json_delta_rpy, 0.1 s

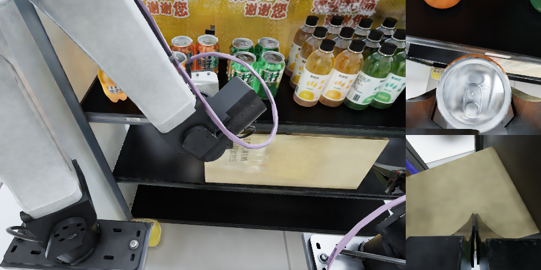R 356 -482 88, 93 29 -25, -28 8 -96, 0. L 249 56 294, 82 12 -57, 17 -98 5, 65. Camera -115 36 702, 67 3 -74, 6 -100 2

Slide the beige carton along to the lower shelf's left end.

{"left": {"position": {"x": 6.6, "y": -5.3, "z": 15.0}, "rotation": {"roll": -0.1, "pitch": -0.1, "yaw": -1.1}, "grip": 0.58}}
